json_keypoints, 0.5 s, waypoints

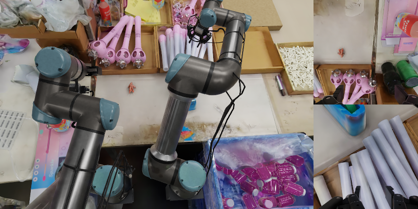R 745 -293 153, -6 17 -98, 53 84 11, 48. L 371 238 429, 48 2 -88, -1 100 2, 88. Camera -120 12 1146, 43 -5 -90, -6 -100 3
{"right": {"points": [752.6, -312.5, 271.1, 726.9, -321.6, 149.3, 762.9, -263.9, 156.7]}, "left": {"points": [313.2, 235.4, 534.0, 370.3, 291.7, 429.7, 371.7, 184.1, 428.0]}}

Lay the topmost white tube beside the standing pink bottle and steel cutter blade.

{"right": {"points": [818.8, -177.6, 278.5, 829.8, -229.3, 165.5, 835.3, -162.0, 155.8]}}
